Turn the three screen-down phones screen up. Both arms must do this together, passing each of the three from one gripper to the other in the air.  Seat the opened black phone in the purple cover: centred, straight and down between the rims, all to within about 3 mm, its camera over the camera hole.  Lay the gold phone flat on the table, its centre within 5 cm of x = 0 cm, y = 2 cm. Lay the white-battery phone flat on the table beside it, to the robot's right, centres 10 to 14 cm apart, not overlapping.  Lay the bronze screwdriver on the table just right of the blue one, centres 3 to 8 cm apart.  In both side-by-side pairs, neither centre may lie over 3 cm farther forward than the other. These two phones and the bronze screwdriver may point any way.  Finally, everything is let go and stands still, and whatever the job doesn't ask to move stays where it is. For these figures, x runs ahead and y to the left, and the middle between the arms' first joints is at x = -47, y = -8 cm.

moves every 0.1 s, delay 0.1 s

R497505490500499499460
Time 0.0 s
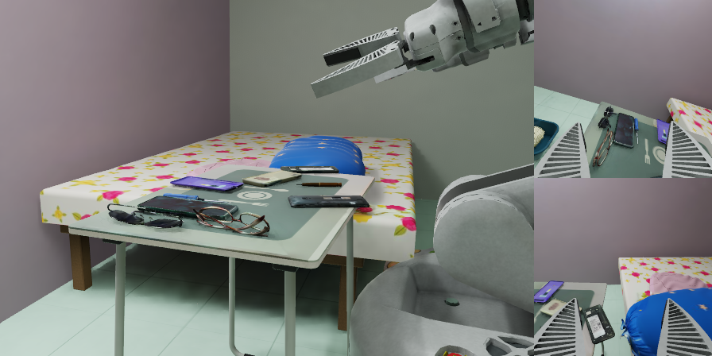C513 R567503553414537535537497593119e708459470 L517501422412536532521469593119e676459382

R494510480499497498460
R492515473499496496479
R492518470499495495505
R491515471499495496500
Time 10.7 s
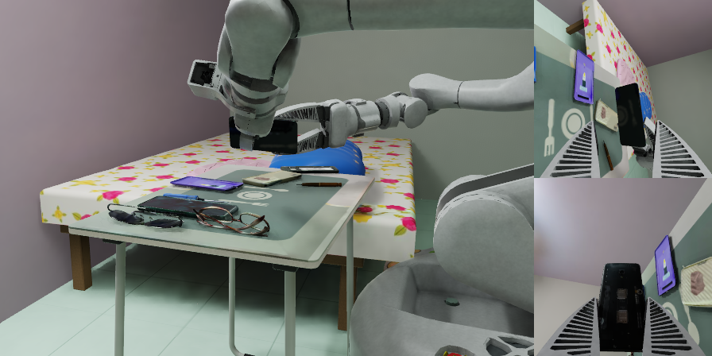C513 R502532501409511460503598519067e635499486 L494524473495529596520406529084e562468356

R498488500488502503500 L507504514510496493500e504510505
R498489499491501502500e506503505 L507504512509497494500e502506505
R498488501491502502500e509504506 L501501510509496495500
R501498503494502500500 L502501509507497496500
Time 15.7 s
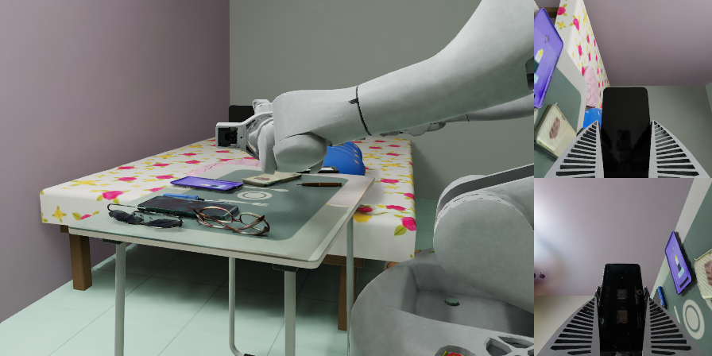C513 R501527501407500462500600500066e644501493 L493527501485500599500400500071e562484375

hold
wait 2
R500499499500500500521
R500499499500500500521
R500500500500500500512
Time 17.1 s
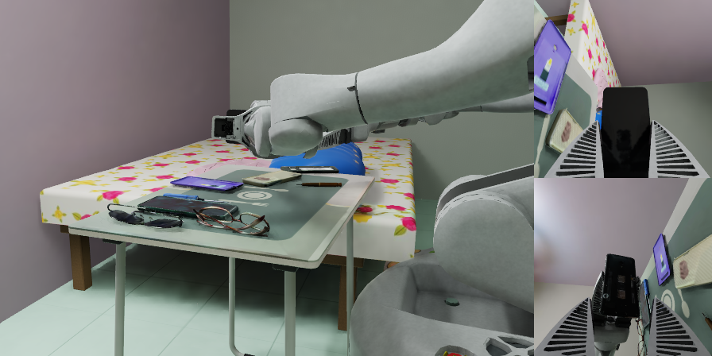C513 R515529505410512457505599516085e655502499 L492530501485512598505401513070e563483372

R511507502519493494500e510500522 L495511500483501508490
R510508502519493494460e510500525 L493510499483501508490
R510507502519493494460 L493509499483501507490
R510507502519493493463 L492509500483501507490
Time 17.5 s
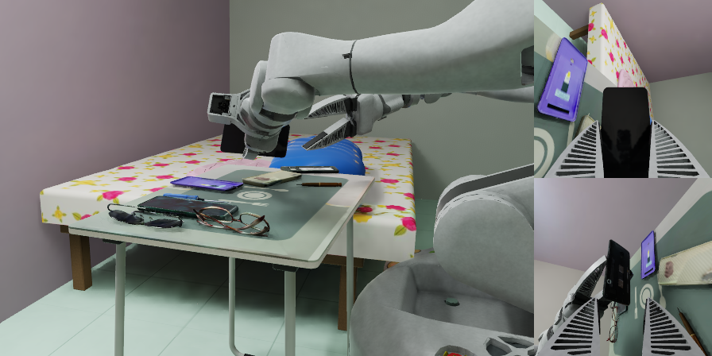C513 R519533505417532454511590541053e658502507 L490535500484535592515409537070e563481370

R509504500518493494488 L491508500483502508490
R508504500518493495494e504497531 L493508501482502508490
R508504501518493494500e505496536 L493508501482502508490e491500512
R508507508520494494500 L494507502483502508490e491501515
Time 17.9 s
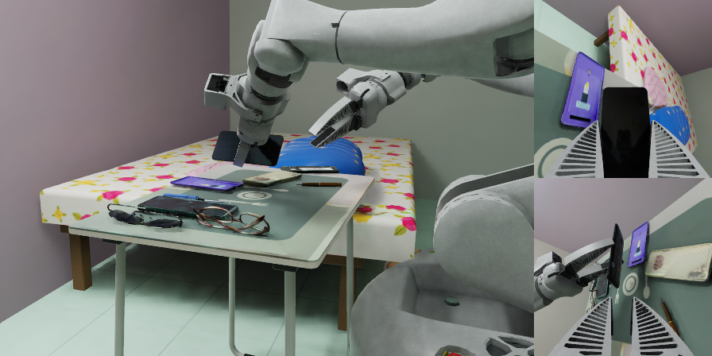C513 R524536503426550456514576563027e658502514 L486540499481556581525423559070e559479372

R507505506520493495500 L494507503484502507490
R507503502519493494500e490495530 L493508503483502507490
R507503503518493494500e490493535 L492508502483501508490
R506504510519494495500 L491506503483501509490
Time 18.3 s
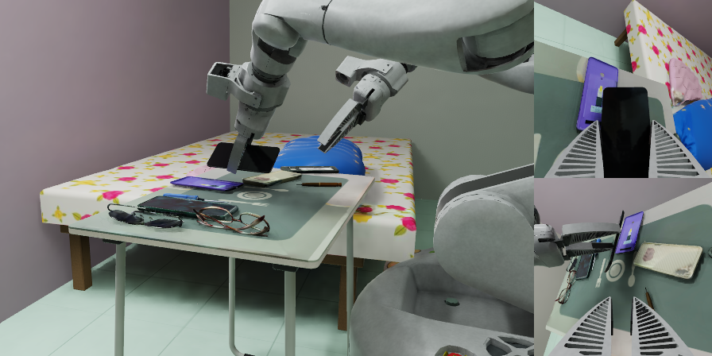C513 R529540503437570465513553584027e654500526 L483545499475574563534446577070e554479380

R505503508519493495500 L492506503483502508490
R505502505519493495500e480490533 L491505503483502508490
R504502507519493495500e483463577 L490507501483501508490
R503501512518495496500 L491507502484501507490
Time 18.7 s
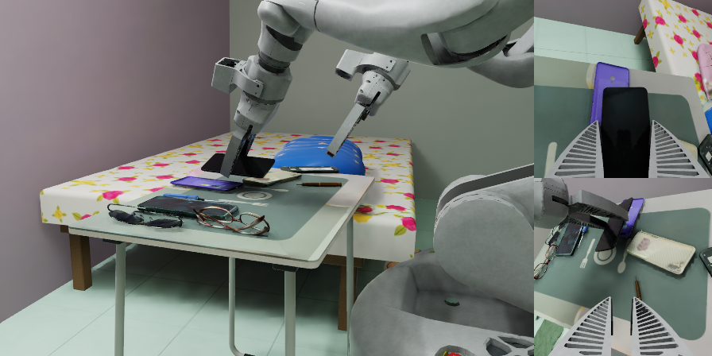C513 R534543499448582475505532595027e647493541 L481549499467584544540470587070e549477389

R499499525518497497500e463419597 L493505502487501506490
R492493530517499499500e455418574 L494503502489501505490
R485487528512501502500e464439547 L496502501494501503490
R483485525511501503500e463440536 L485497494494498504490e467453499
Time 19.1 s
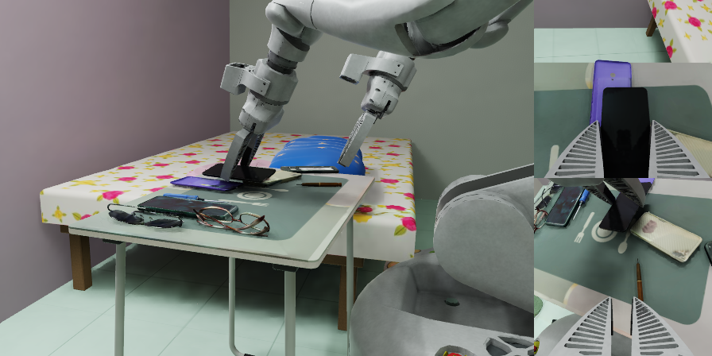C513 R539547500456588485501517598027e639474565 L482552500464587533544485588070e543472397

R482483520510500503500 L487500495492498504490e464445506
R480482514510499503500e448434520 L475493492492497506490
R479481512510498503500e442432512 L471487495493498507490
R478480510509498503500e449442505 L481491499495499506490
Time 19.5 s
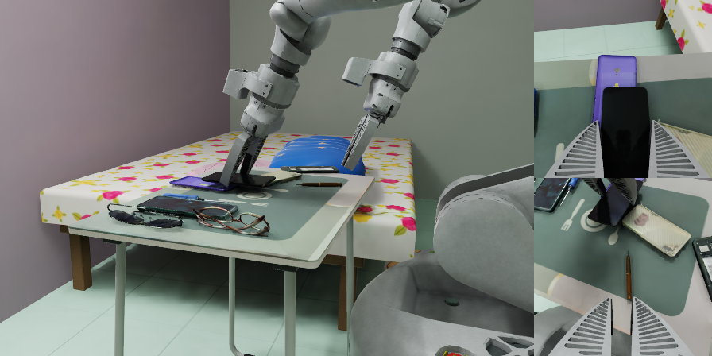C513 R543549503460592495499505600027e624453575 L480555498461589522544497590070e532455400

R475480509506499505500e468464501 L486491501498499504490
R479484505503500505500 L492493502
R491494502 L496498500
R496497501
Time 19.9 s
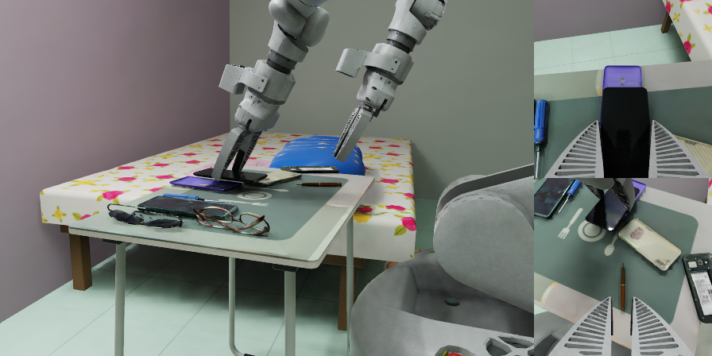C513 R537545505457590499498500600027e614443576 L477553499458588520544500590070e530449403

R497498501
R497498502
R498499501
hold
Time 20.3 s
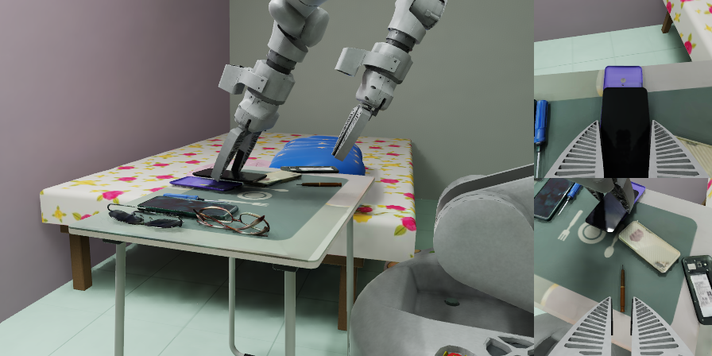C513 R537544505456590500498500600027e613442576 L477553499458588520543500590070e530449404

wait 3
R493509500 L492500503
R487517500 L485501507
R487520498 L479501509
R490517497e487498495 L479502509
R493513497e488495496 L481501508e497487519
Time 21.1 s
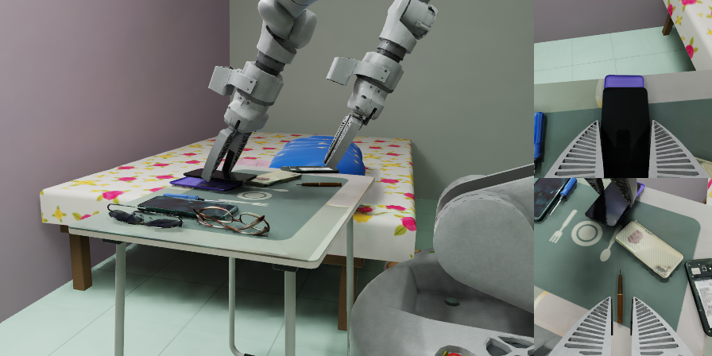C513 R533550506457590500499499600027e610444574 L471554501458588520543500590070e529447408

R490508498 L485500507e498487517
R494509498 L485496507
R497509498 L490498505
R500509498e493495498 L497502502
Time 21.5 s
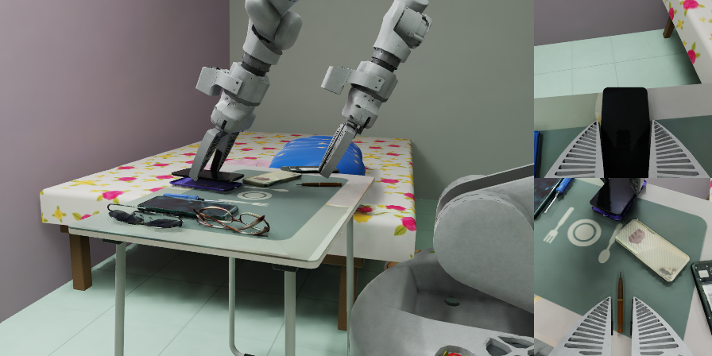C513 R529554506456590500499499600027e607443573 L465554504458588520543500590070e529444414

R500508498e492493498 L500504500
R495503498 L501504499
R497504498 L501504499
R499505498 L501505499e499496503
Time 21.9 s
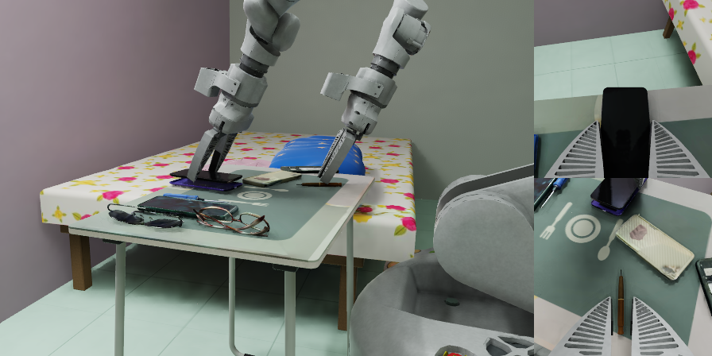C513 R529557506456590500498499600027e605442572 L464554504457588520543500590070e529443416

R500505498e494494498 L501505499e499494503
R500505498e493492498 L498499501
R496500498 L498500501
R498500498
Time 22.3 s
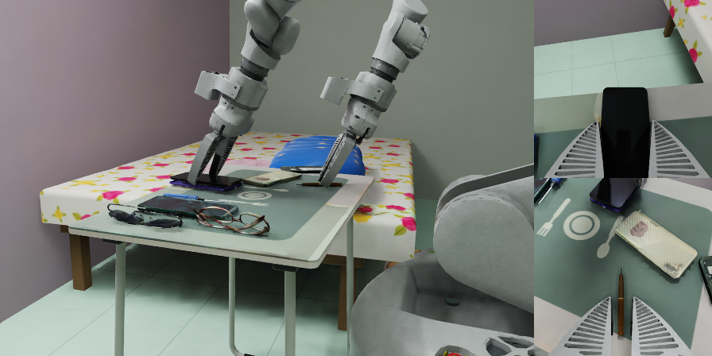C513 R529559506456590500498499600027e603441571 L464556504457588520543501590070e529442417

hold
hold
hold
R500501499 L501500500500500500514
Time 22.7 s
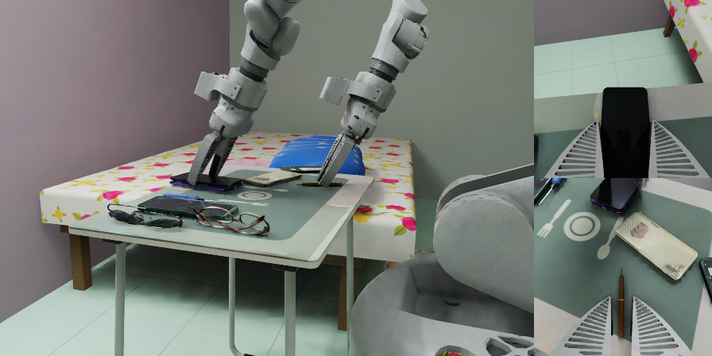C513 R529559506456590500498499600027e603441571 L464556504458588520543500590070e529442417

R500502499 L501500500500500500510
L500503500500500500507
Re494491499 L500505500
Re493489498 L500504500
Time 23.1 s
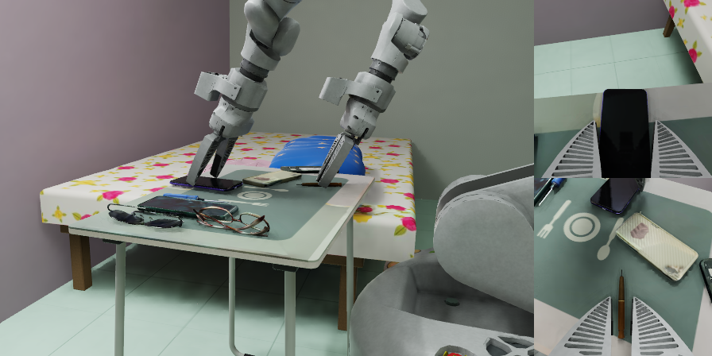C513 R528559506456590500498499600027e602441571 L464557504458588520543500590079e529442417

R500500500 L500500500
R500500500 L500500500
R501501502
hold
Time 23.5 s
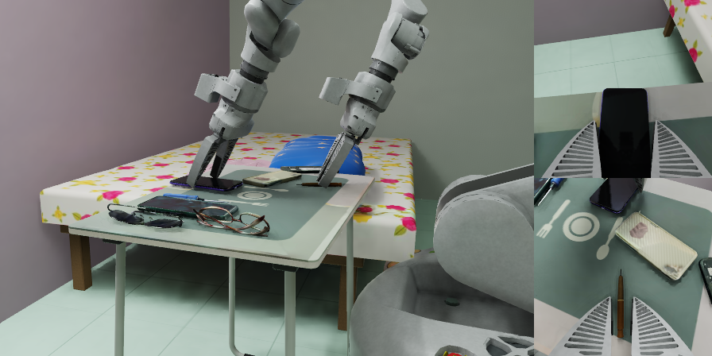C513 R529559506456590500498500600027e601438571 L464557504458588520543500590079e529443418

hold
hold
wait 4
R501500500500501500473
R501500500500501500473
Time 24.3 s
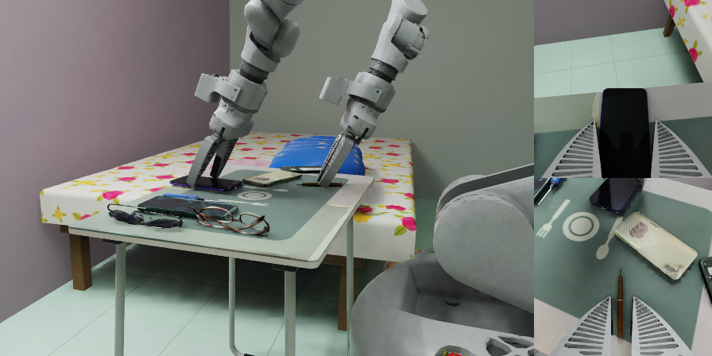C513 R529559506456590500499500600018e601438571 L464557504458588520543500590079e529443418

R501501500500500500492
R501501499500500500492e493492497
R501501499500500500492e491490496
R500500500
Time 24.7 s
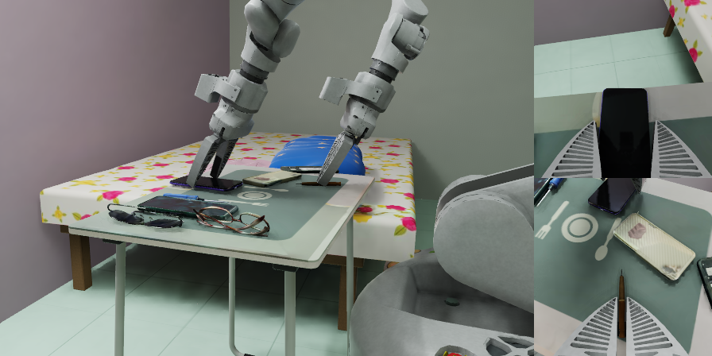C513 R529559507456590500499499600009e601438571 L464557504458588520543500590079e529443418

R500500500
R509505502
R506502502
R503500500
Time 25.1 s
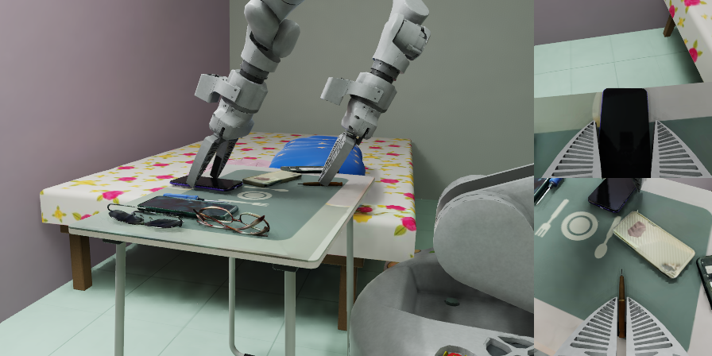C513 R530559507456590500499499600009e602438571 L464557504458588520543500590079e529443418

hold
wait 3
R501498500
R501496500
R500494501 L500501500500500500488
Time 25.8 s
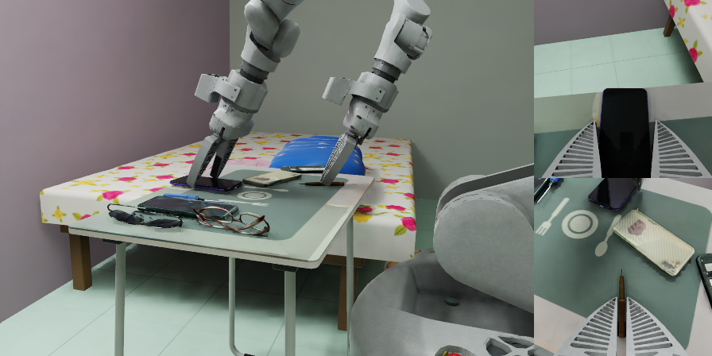C513 R531559507456590500499499600009e602438572 L464557504458588520543500590079e529443418

R498493501 L500501500500500500488
R498493501e493486498 L500501500500500500495
R499492500e491483498
R495489498 L500501500500500500508
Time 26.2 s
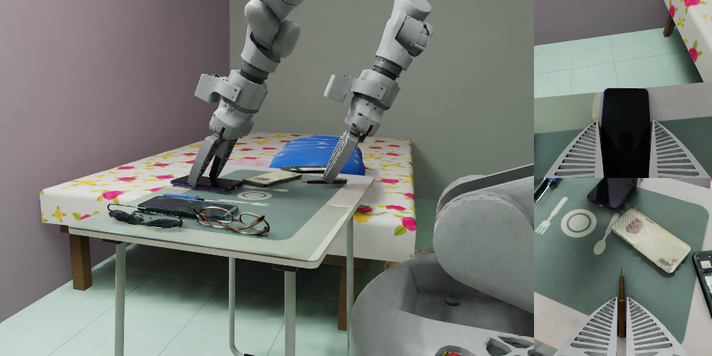C513 R532557507457590500499499600009e602435572 L464557504457588520543500590071e529443418

R496490498 L500500500500500500508e499494502
R498493499 L500500500500500500506e499493503
R500500500 L500500500
R500500500
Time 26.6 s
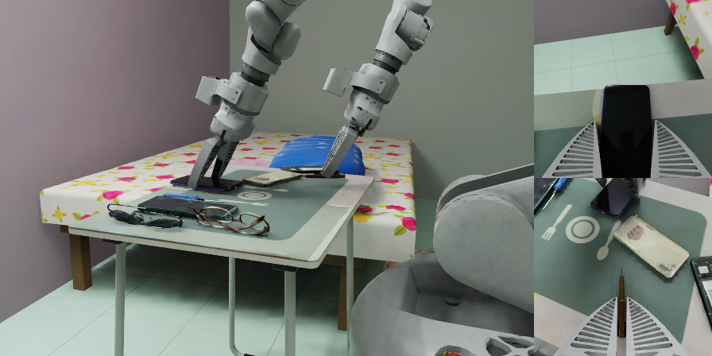C513 R531555507456590500499500600009e600432572 L465559504458588520543501590078e529442418

hold
hold
hold
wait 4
R498496500 L506494497500500500472
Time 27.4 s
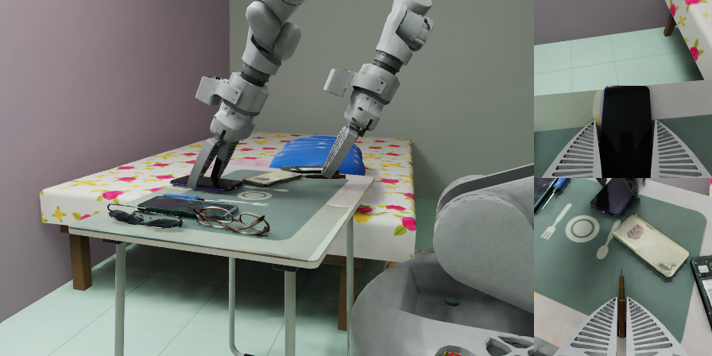C513 R531555507456590500499499600009e600432572 L465559504457588520543501590078e529442417

R496493500 L512489494500500499472
R495492499 L517481490500499500478
R495492499e491486496 L520476487501499500478
R496495499e490485495 L514483491501500500478
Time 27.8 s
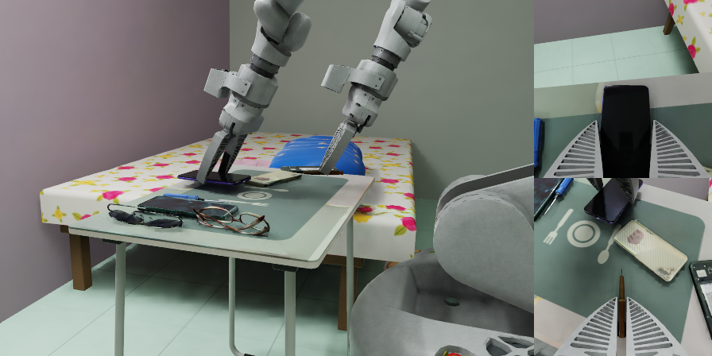C513 R530553507456590500499499600009e600431571 L471554501458589520543500590073e528441410

R493493497 L505486482506500497490e497487465
R494494497 L504482474512499494490e500483447
R495496498 L496482474509498496490
R495495499e492488495 L497485472510498496490
